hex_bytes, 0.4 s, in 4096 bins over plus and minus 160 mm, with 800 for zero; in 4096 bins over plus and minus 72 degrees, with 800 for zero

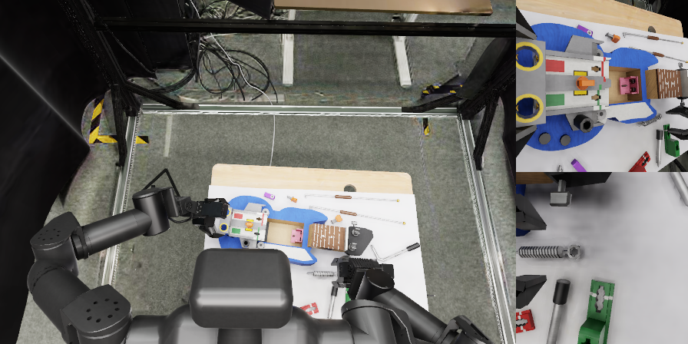R 290 1298 124, -19 98 3, -3 2 -100, 52. L -90 1218 289, 61 79 -2, -14 9 -99, 88. Camera 1364, 2 93 36, 100 -2 0

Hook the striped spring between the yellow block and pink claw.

80080080080080080080E7C07FB8458008008008F5
